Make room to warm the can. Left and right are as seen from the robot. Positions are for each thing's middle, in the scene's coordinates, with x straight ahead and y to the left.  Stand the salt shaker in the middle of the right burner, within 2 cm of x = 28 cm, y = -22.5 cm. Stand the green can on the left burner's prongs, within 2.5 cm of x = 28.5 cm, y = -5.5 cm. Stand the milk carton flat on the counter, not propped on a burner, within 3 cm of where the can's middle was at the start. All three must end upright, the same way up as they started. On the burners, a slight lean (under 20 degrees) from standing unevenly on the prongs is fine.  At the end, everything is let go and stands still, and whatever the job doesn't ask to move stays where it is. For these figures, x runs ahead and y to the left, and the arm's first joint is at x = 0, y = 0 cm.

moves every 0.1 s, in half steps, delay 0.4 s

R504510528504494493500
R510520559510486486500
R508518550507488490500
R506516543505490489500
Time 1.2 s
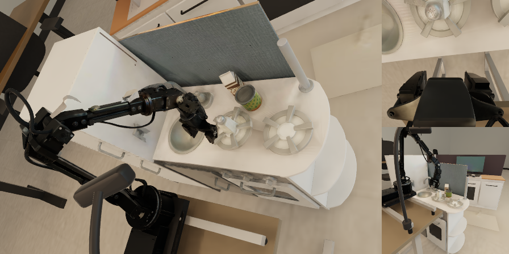C546 R413640332483598487413491549056

R509518547508490488500
R507518548509488490500
R505516539507492492500
R504512528504494493500
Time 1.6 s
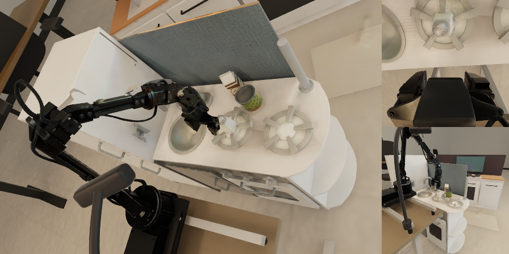C546 R415642340489599490410495543056

R501514523504494493500
R501514519504496493500
R501516517504496495500
R503514518506496495500
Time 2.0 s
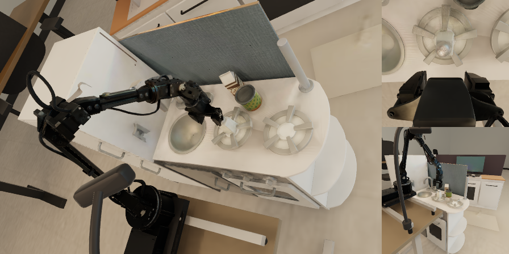C546 R416645346494600493407497538056

R501512517506496495500
R501512517504494495500
R502512515504494495500
R500508513
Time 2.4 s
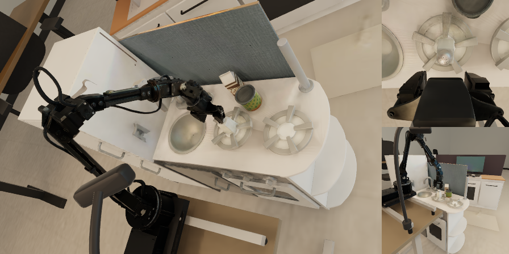C546 R416648349498600495407500536056

R500502508
R500502506
R500502508
R500502508
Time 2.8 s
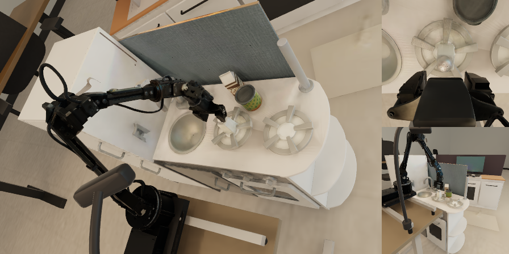C546 R417650350500600497406501534056

R500500506
hold
hold
hold
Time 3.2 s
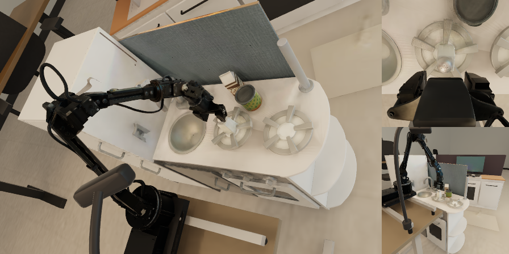C546 R416650350500600497406501533056

hold
R499522502
R499542502
R499550498
R497546497
R498534499
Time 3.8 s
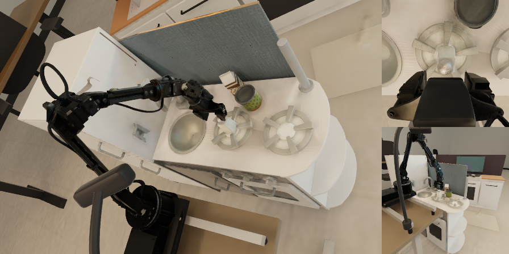C546 R417650351501600498406502533056

R498524499
R498512499499500502494
R498504499499500502494
R500500500500502500488
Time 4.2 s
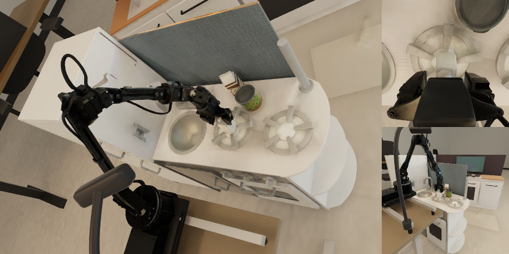C546 R417659351501600498405502533056

R500500500500500500488
R500500500500500500488
R500500500500500500488
R500500500499500502488
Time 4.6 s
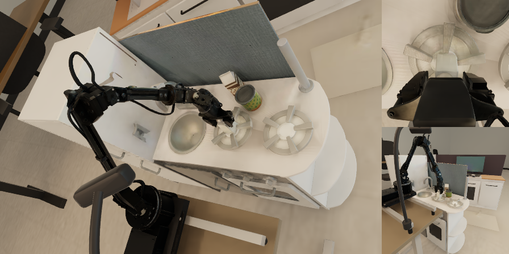C546 R417661351501600497405502533049

R498500499499500502488
R500500500500500500488
R501500498500500500494
R501500498500500500494
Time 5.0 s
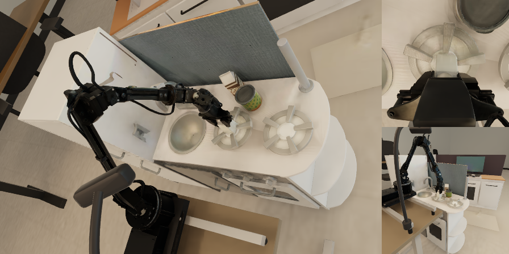C546 R417661351501600497405502533032

R500470500500500500494
R500440500500502500504
R502450501
R503476503
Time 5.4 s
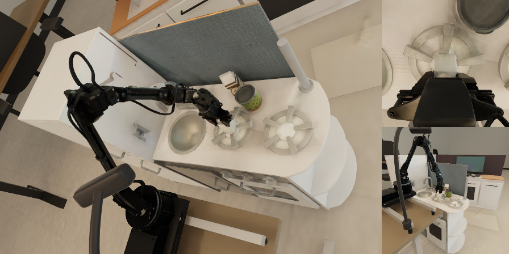C546 R417661351501600497405502533031

R499496496
R497500495
R497500495
R497500495
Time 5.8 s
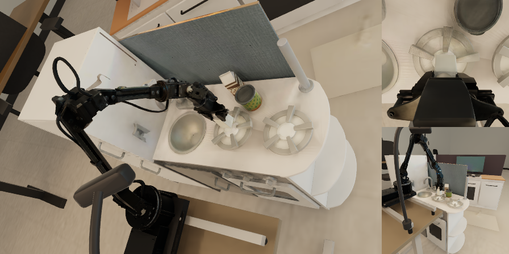C546 R417654353502600499405502533031

R497500497
hold
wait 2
R528498490
R556498479
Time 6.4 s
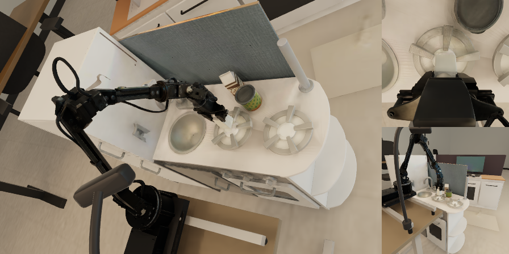C546 R417654352502600498406502533031

R565498478
R571498477502506499500
R573498478
R576500475
R556500481500504500500
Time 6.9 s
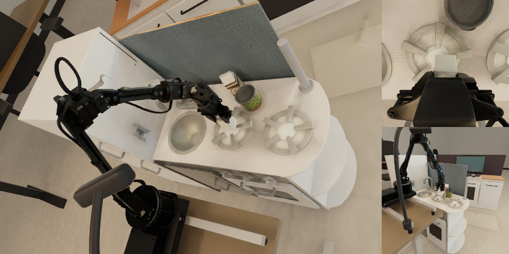C546 R424654349501600498406502533031

R556500479
R566502476500502500500
R579502473
R552502480
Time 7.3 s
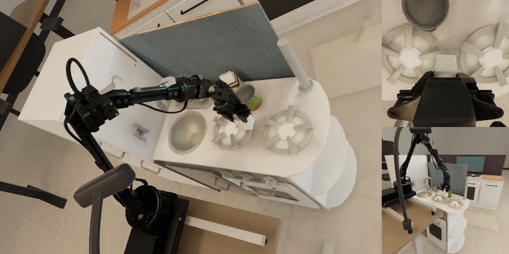C546 R435653345502600498406502534031

R549504483
R549504481
R554504480500504500500
R538516484
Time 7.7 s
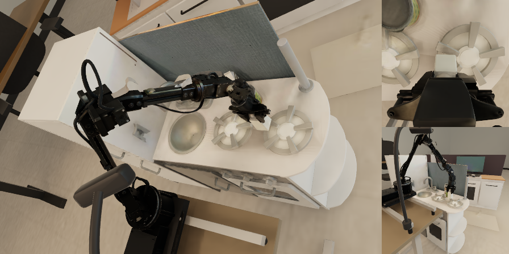C546 R448653341502600498407502536031

R526526491
R514524494
R509518497
R509516498
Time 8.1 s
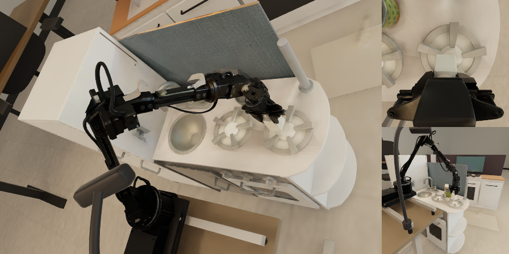C546 R454654338501600498407502537031

R509518498
R509512498
R511510499
R513512500
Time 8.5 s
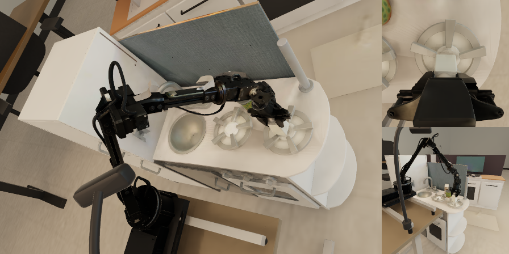C546 R455658337499600497407500537031

R511516499
R509516498
R506514495
R505514497
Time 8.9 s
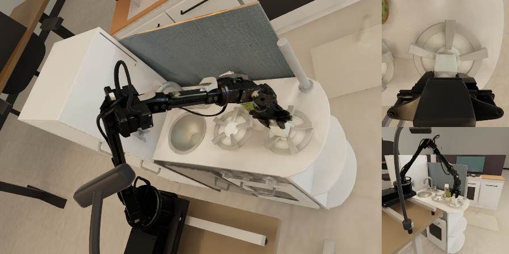C546 R456660337499600497407501537031

R506514495
R504514495
R504514495
R502510494
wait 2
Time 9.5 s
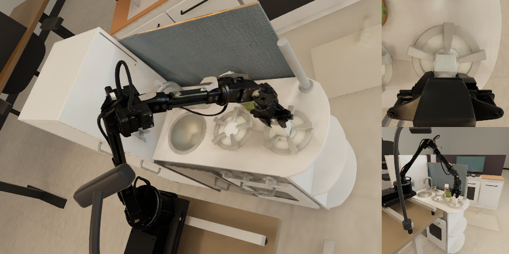C546 R456660338501600498407501537031

hold
hold
R500500500500500500514
R500500500500500500514
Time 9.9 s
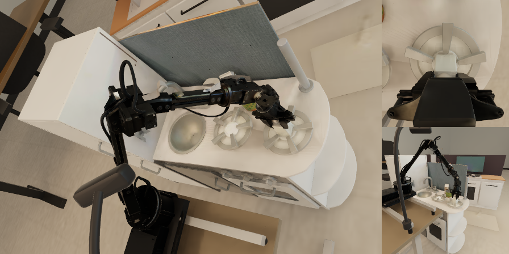C546 R457661338501600498407502536030

R500498500501500498510
R502496501
R501496502
R501496502
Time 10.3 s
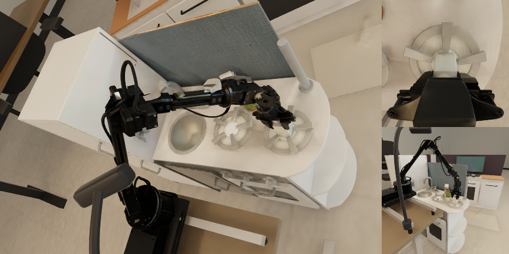C546 R457662337500600497407501536038

R501496502
R501462502503502497510
R499428502506504493510
R480420519514508481506
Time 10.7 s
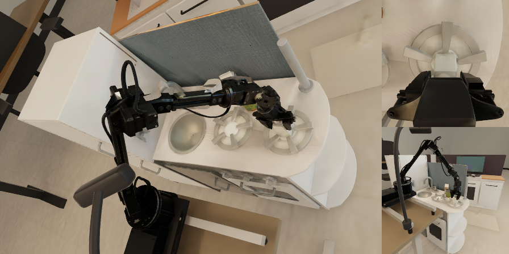C546 R457662337501600497407501537044

R456432537520510475500
R440462547521508477500
R434480553522504482500
R443490544516504488500
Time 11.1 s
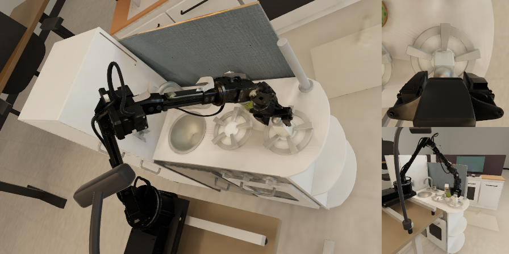C546 R457653337507600502409506540053

R444504542517504491500
R441514545524502488500
R446518536519502493500
R454526530518502495500
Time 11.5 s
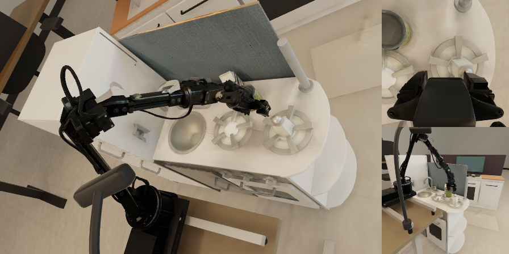C546 R447648345520597514413512547053

R460532528518500495500
R459538519515502500500
R466532515512502501500
R473526513509498498500
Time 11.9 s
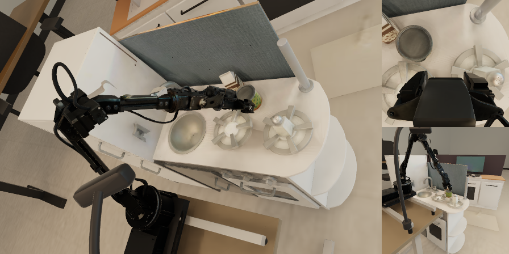C546 R439650353529591528416511553053

R476522512508500500500
R477520508506500502500
R481518507504500501500
R483514508504500501500
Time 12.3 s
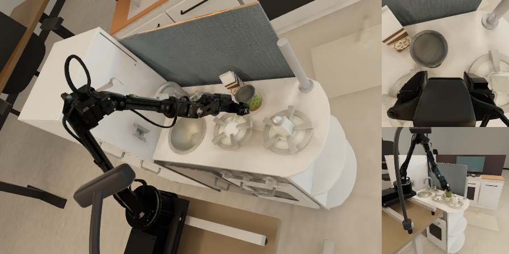C546 R434655357533586538417507556053

R483514508506500502500
R483514508506500502500
R484512506
R487508502
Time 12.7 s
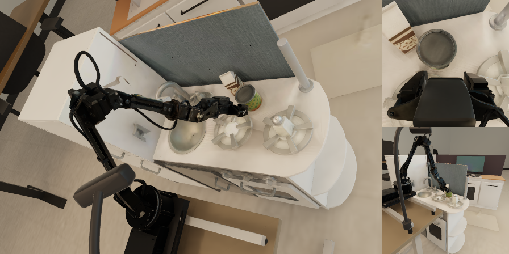C546 R432658359534584542417506556053

R491504503
R493502502
R493502502
R493502502
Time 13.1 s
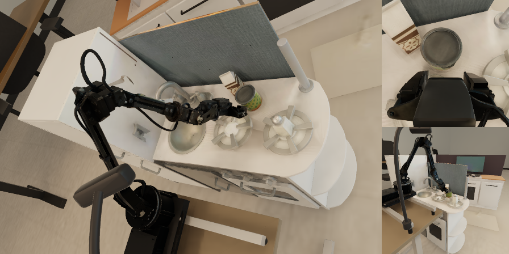C546 R430660360534583544417504556053

R493502502
R493502502
R496502501
hold
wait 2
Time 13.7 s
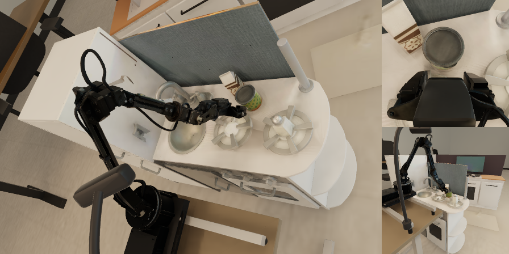C546 R429660360534583545417504556053

R507520512
R513538525
R519536533
R521524533
R517510526
R514508517
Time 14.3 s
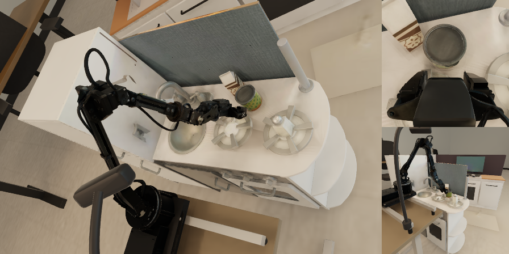C546 R429663361533584544417504556053

R507502511500502500494
R505502506500502500494
R504500501500500500488
R503500503500500500494
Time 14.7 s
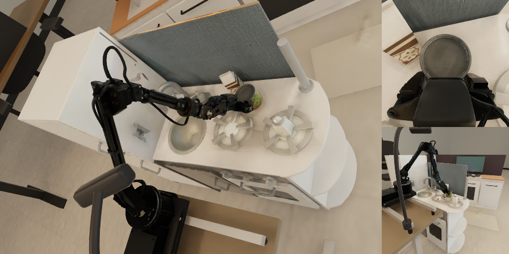C546 R433667367534583545417504555053

R501500502500500500488
R502500501500500500494
R502500501500498500494
R499480496500500500494
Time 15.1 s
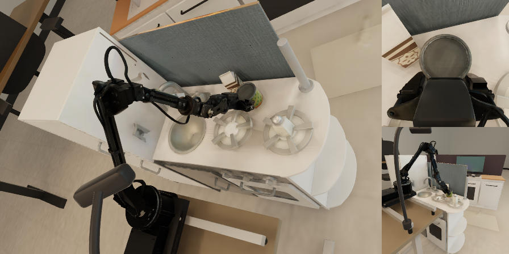C546 R434667367534582545417503556051

R497460491500500500504
R493446488
R495436490
R497458495
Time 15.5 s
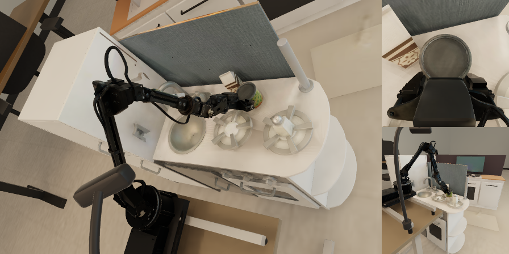C546 R433667368534582545418503556051

R499482498
R499496496
R499496498
R500494500
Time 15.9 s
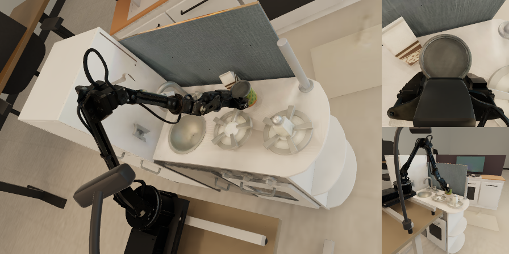C546 R432659366534583545418503557051

R501496498
R500496500
hold
hold
hold
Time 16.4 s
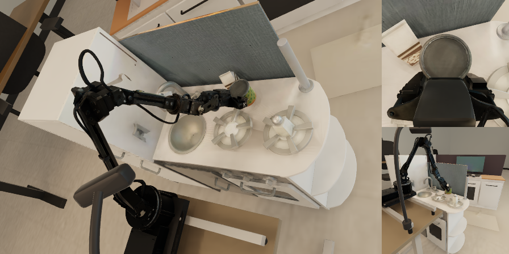C546 R432658365534583545418503557051

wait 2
R480498477500498500500
R459498456500496500500
R461498463
R460496467501494498500
R455494462501492498500
R456496460500492500500
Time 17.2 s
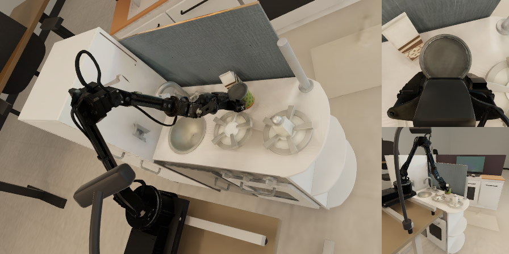C546 R429658361533584544417503556051

R471498477
R478504481
R478508483502496499500
R478514481
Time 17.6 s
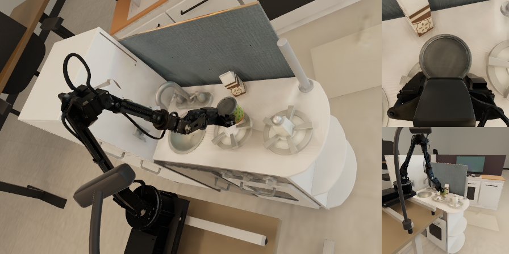C546 R421657353531584544415503553051

R482514484
R484514485
R490508493
R495512496
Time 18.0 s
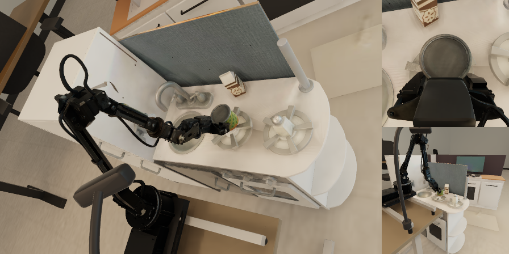C546 R416657349531583547414503551051

R496516499
R497520497500498500500
R497518497
R498516499
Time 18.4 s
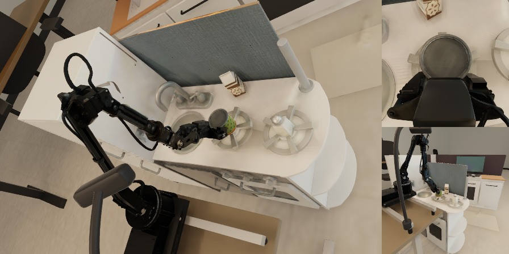C546 R414659347530583547413503550051

R500510500499500502514
R499504502500502500505
R499504502
R499506502
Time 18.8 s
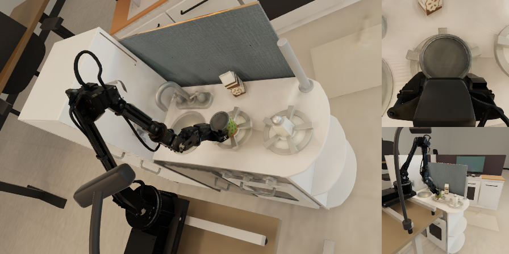C546 R413662346530583547413504550051

R499504502
R501502502
hold
hold
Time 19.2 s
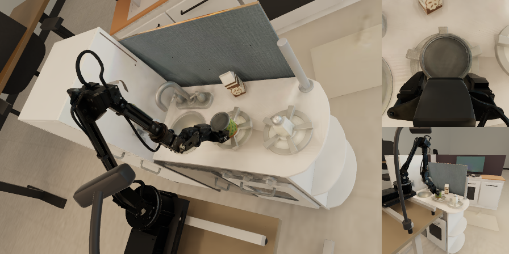C546 R413662346530583547413504549055

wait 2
R487480480496496501500
R475460459491492502500
R489432495482480499500
R510418538473472498500
R526426574486474498500
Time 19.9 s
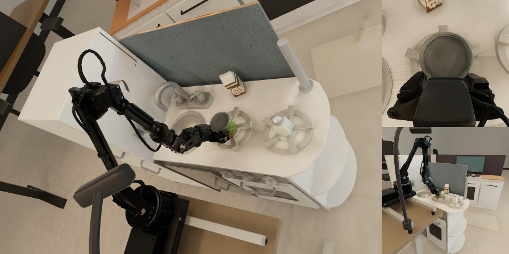C546 R413662346530583547413504549055

R527450577490480497500
R524468566485478500500
R515480542492486500500
R514492544491488502500
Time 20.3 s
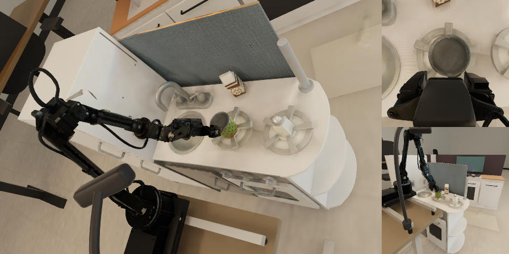C546 R412651346523590536408509537055

R518498553484480506500
R524496568484476506500
R515500540491488503500
R515504540491486503500
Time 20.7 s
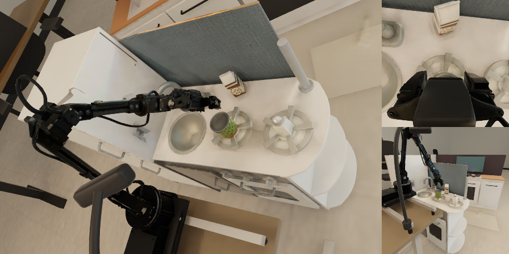C546 R416645359519593533404511526055

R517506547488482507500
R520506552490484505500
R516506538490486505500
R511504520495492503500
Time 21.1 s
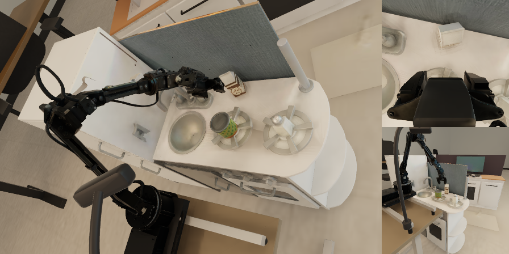C546 R420644369513596526401510513055

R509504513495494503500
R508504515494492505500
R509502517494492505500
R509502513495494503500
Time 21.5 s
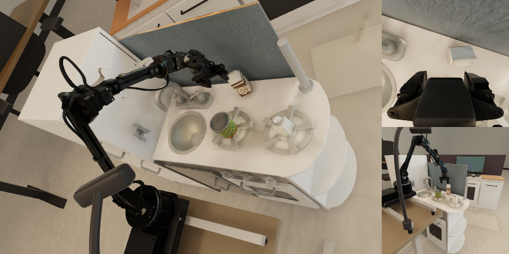C546 R423645378507597521400507502055

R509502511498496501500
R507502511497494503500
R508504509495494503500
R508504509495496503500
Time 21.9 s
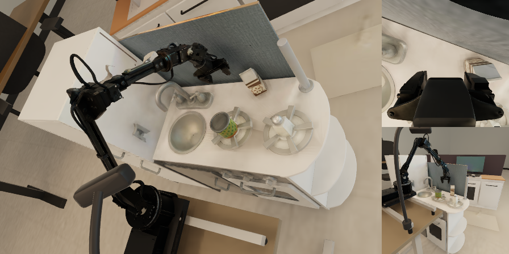C546 R424645382504598519400505498055

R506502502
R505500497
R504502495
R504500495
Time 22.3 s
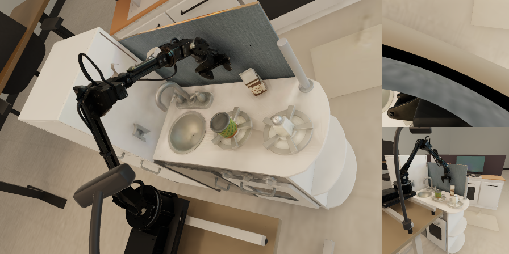C546 R424646385502598518400503495055

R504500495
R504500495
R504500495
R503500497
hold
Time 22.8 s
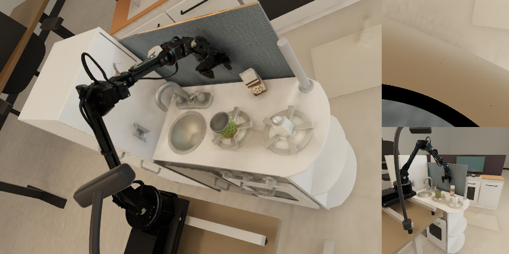C546 R425646386502599517400503494055

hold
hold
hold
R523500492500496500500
